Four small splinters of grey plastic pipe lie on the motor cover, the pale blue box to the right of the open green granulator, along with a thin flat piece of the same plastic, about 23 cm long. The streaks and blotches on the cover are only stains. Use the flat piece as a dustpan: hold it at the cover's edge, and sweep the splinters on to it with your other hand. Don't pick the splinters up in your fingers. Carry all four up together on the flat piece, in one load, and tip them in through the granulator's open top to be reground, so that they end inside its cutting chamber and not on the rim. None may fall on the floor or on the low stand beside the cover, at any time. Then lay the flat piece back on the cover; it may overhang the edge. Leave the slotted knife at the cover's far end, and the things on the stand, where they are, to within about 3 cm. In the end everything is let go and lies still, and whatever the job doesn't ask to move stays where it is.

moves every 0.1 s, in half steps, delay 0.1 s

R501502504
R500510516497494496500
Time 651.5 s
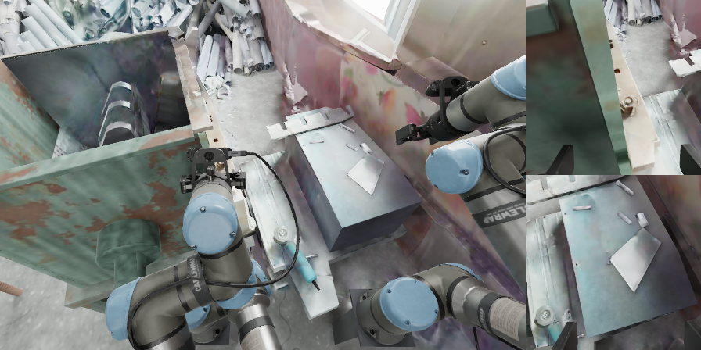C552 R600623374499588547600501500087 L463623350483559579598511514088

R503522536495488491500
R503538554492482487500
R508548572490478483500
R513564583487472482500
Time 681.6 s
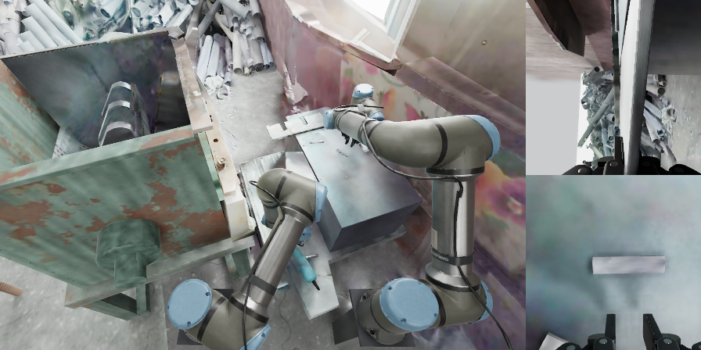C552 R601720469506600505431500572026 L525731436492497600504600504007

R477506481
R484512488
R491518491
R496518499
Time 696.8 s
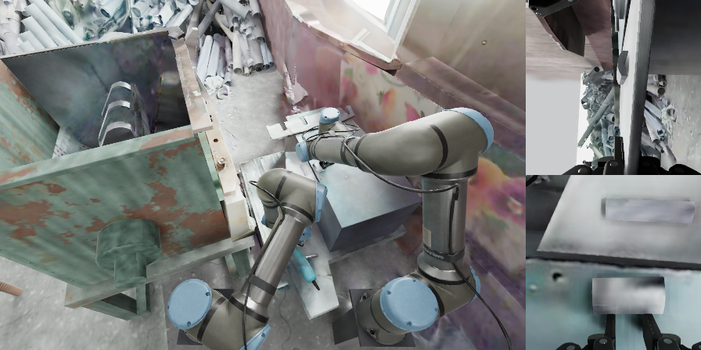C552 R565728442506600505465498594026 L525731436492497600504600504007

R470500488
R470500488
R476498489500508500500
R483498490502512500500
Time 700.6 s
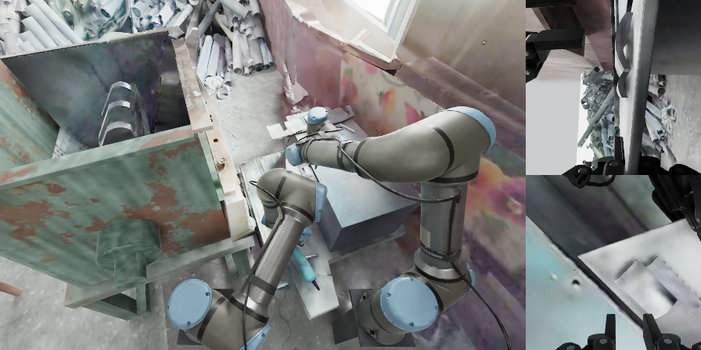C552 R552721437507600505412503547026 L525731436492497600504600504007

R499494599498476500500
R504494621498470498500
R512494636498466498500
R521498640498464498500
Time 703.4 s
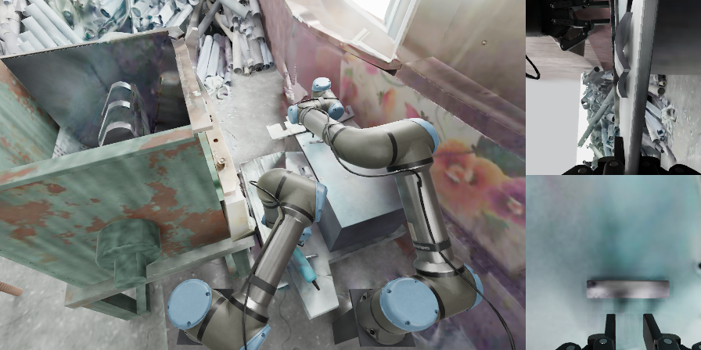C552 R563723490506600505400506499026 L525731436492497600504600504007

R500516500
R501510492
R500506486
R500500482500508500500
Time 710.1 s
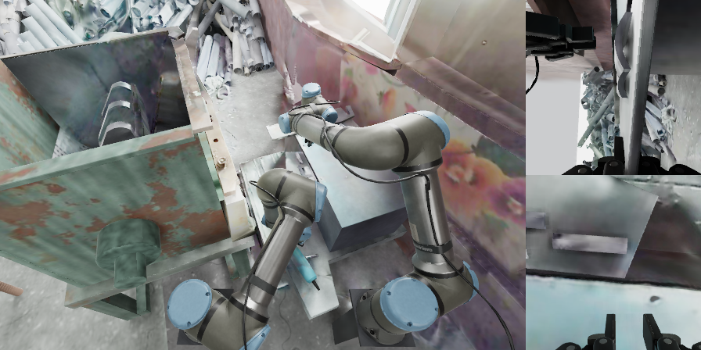C552 R552718474506600505461498592026 L525731436492497600504600504007

R630496624498472498500
R644498614498474498500
R653498601498472498500
R655498584498474498500
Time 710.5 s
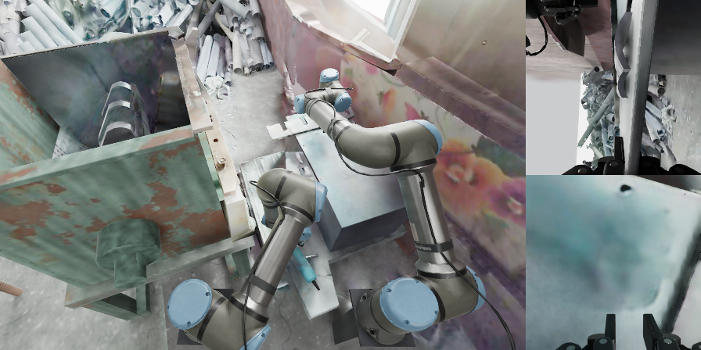C552 R571716493506600505448499585026 L525731436492497600504600504007

R652502566498474498500
R641504546498478498500
R621508530498482498500
R595508517498486498500
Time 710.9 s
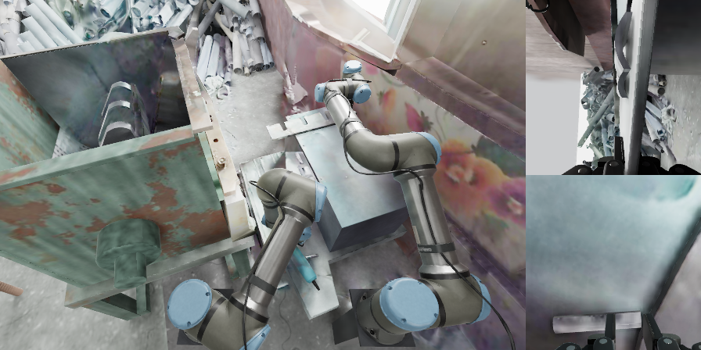C552 R598715507506600506435500576026 L525731436492497600504600504007

R562510510498492498500
R529510502
R508508499
R504508497
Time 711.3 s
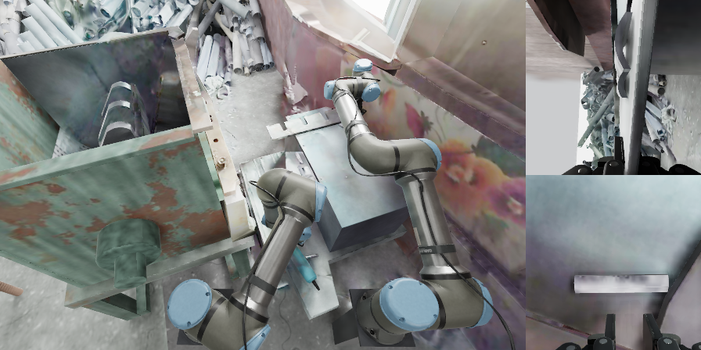C552 R610715509506600505431501572026 L525731436492497600504600504007

R504508497
R504506497
hold
hold
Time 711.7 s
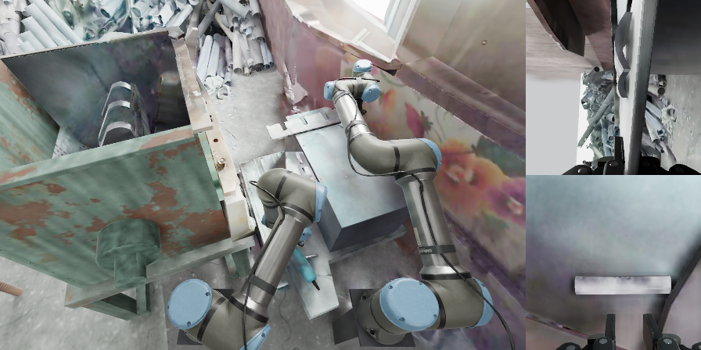C552 R611716509506600505431501572026 L525731436492497600504600504007

hold
hold
R500502500500500500514
R502506500500500500514
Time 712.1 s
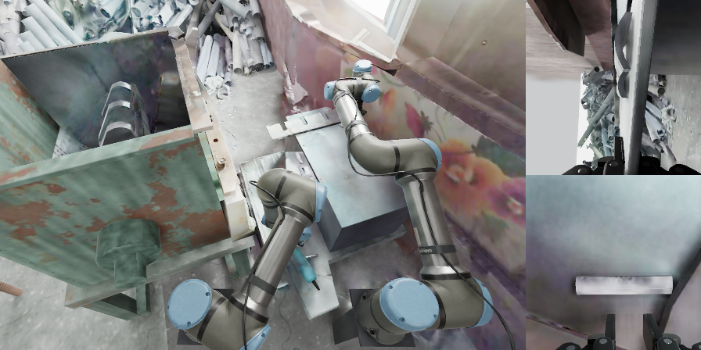C552 R611716509506600505431501572027 L525731436492497600504600504007

R502516500500500500512
R504522497
R504524497
R504524497
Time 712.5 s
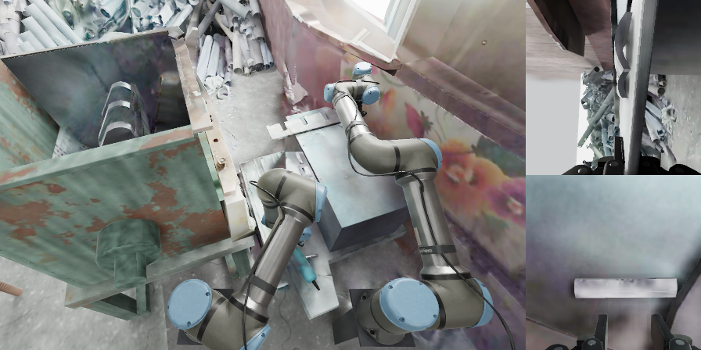C552 R611719509507600505431501572040 L525731436492497600504600504007

R502520500
R502514500
R495508495
R490508489
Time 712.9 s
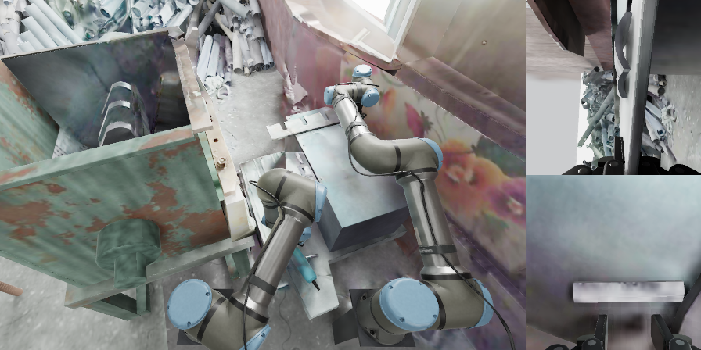C552 R612721509506600505431501572040 L525731436492497600504600504007

R483504482500508500500
R479500483502516502500
R477502479502516502500
R475502479500508502500
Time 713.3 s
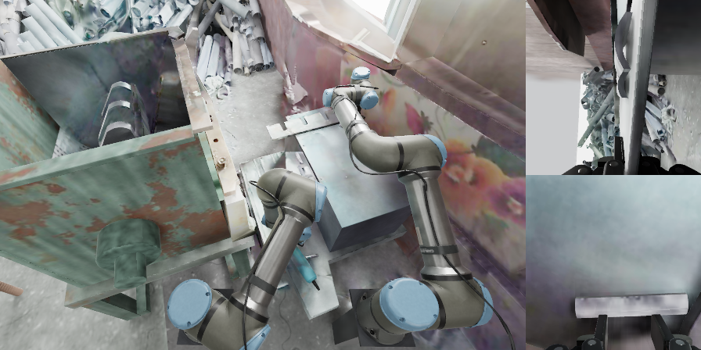C552 R610722506506600505435500576040 L525731436492497600504600504007

R471502480
R471502480
R471502480
R471504480
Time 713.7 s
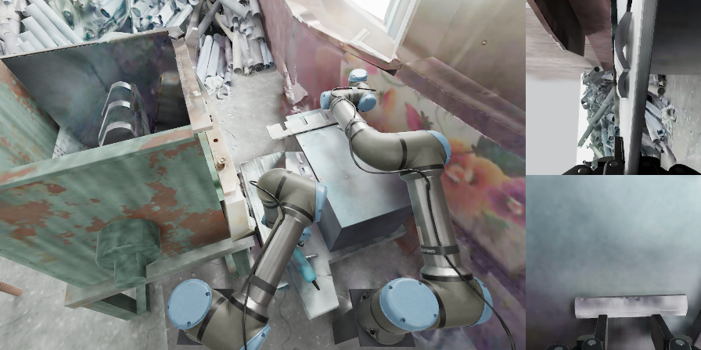C552 R605723502506600505436500577040 L525731436492497600504600504007

R471504480
R473504481
R473504479
R473504479
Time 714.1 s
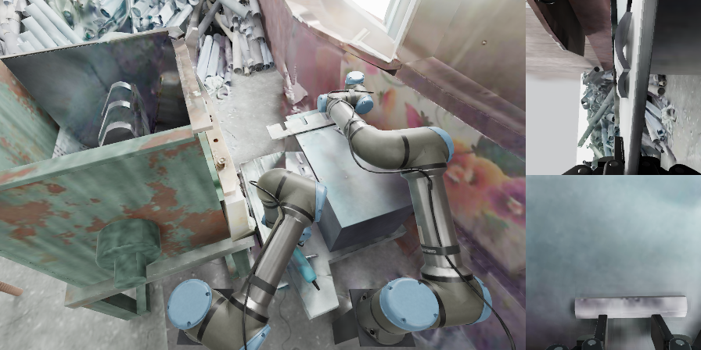C552 R601723499506600505436500577040 L525731436492497600504600504007

R471504478
R473504479
R473504479
R473504479
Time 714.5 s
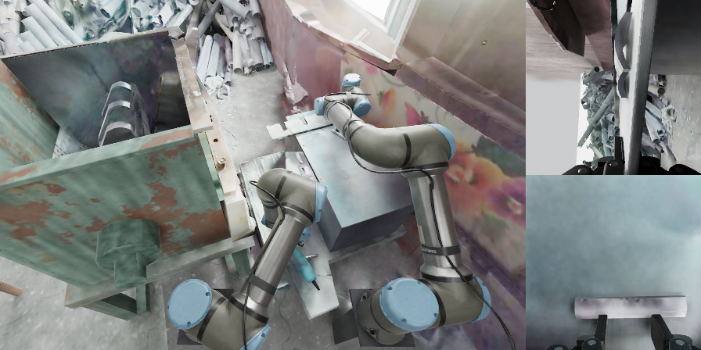C552 R597723495506600505436500577040 L525731436492497600504600504007

R471504478
R473504479
R473504479
R473504479
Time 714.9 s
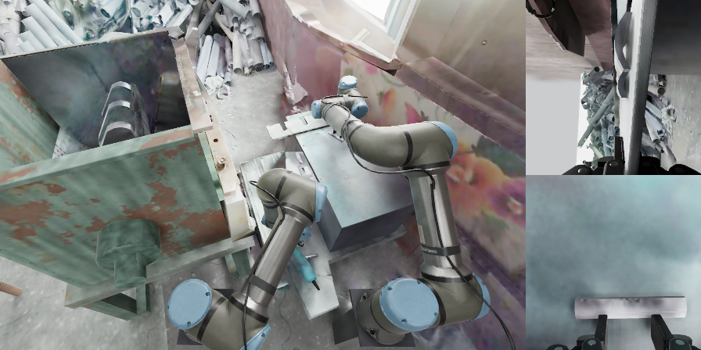C552 R592724491506600505436500577040 L525731436492497600504600504007

R473504477
R473504479
R473504479
R471504480
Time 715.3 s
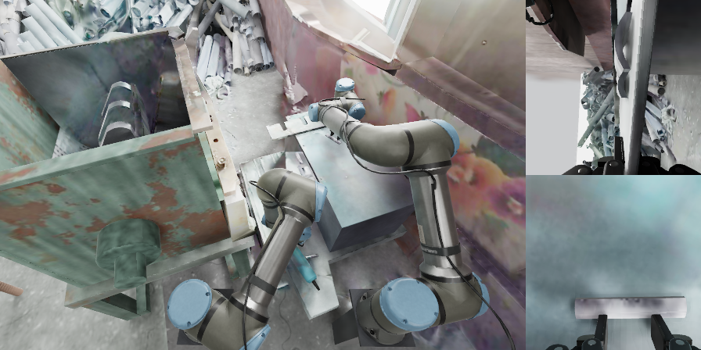C552 R588724488506600505436500577040 L525731436492497600504600504007

R473504477
R473504479
R473506479
R471506480
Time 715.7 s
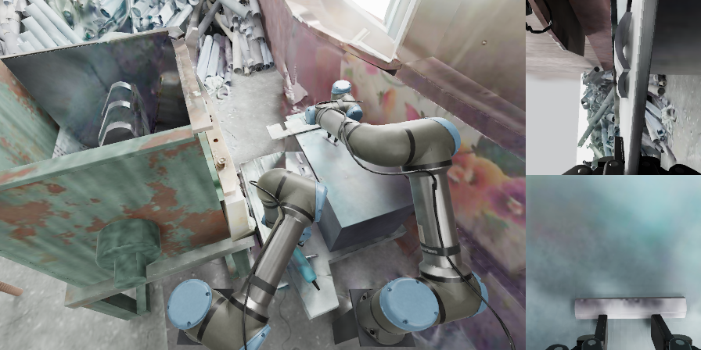C552 R584725484506600505436500577040 L525731436492497600504600504007

R473506477
R473506477
R473504477
R473504477
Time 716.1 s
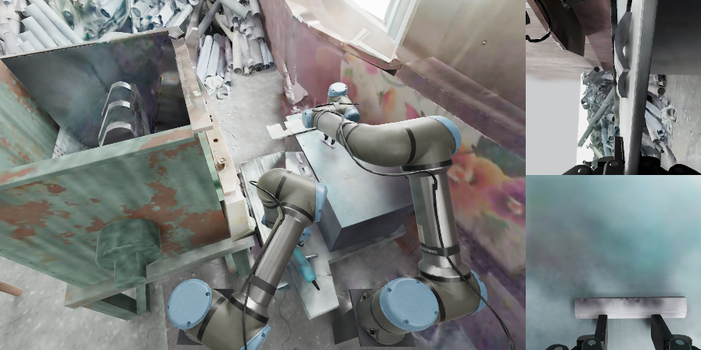C552 R580725481506600505436500577040 L525731436492497600504600504007

R473504477
R473504479
R473504479
R473504479
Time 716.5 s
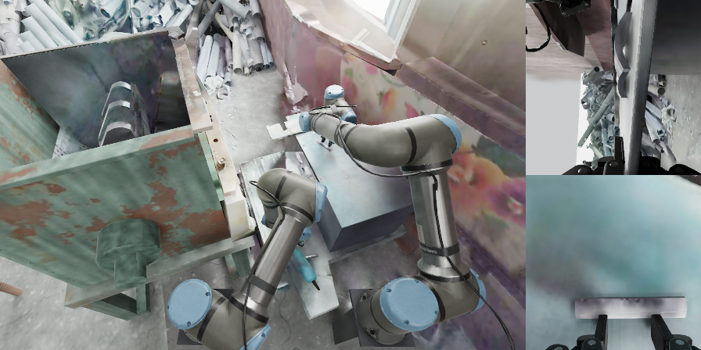C552 R575726477506600505436500577040 L525731436492497600504600504007

R473504477
R471504478
R473506477
R473504479
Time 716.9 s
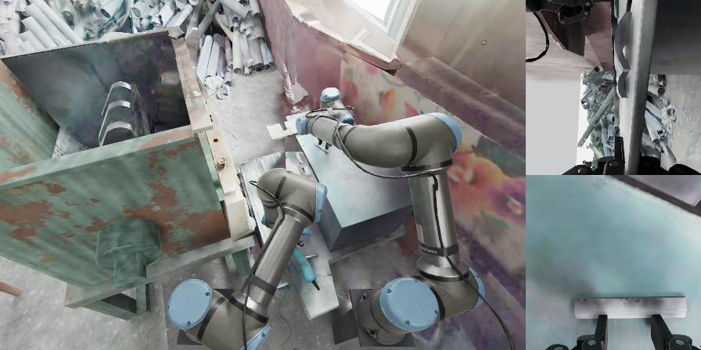C552 R570726473506600505436500577040 L525731436492497600504600504007

R473504479
R473504477
R473506477
R473506477
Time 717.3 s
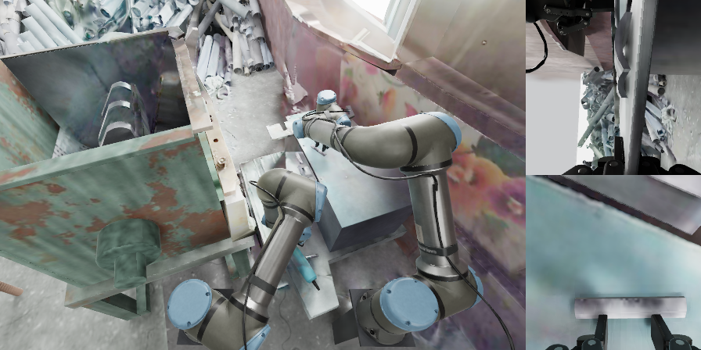C552 R566726470506600505436500577040 L525731436492497600504600504007

R473504479
R473504477
R475504477500508500500
R475504477502516500500
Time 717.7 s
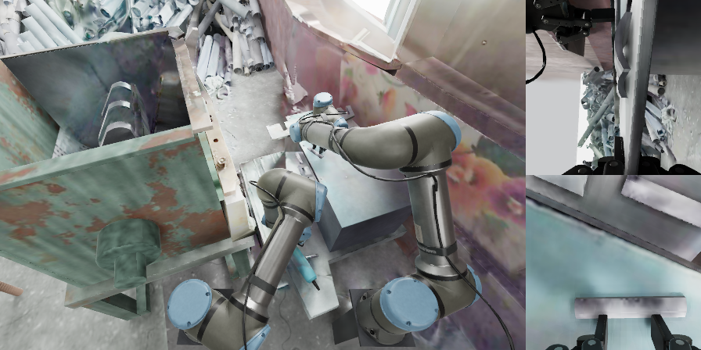C552 R562727466506600505437500577040 L525731436492497600504600504007

R477504477502526500500
R477504477502528502500
R475506477500530502500
R473506477500530502500
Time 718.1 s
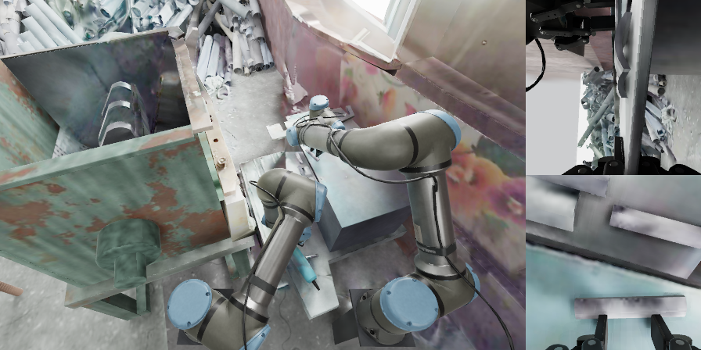C552 R558727462507600505449499586040 L525731436492497600504600504007

R471506478500530502500
R473506477500530502500
R471506482500524502500
R472506484500516500500
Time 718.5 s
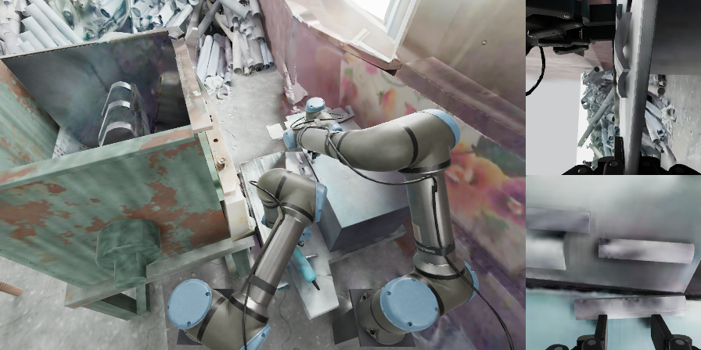C552 R553728459506600505466497594040 L525731436492497600504600504007

R470506484500508500500
R472506486
R478506489
R481506491
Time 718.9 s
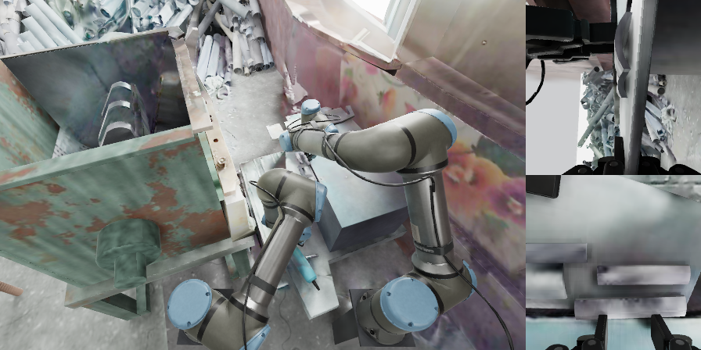C552 R549728457506600505471497596040 L525731436492497600504600503007

R481504492
R485502494
R498494498
R506486499
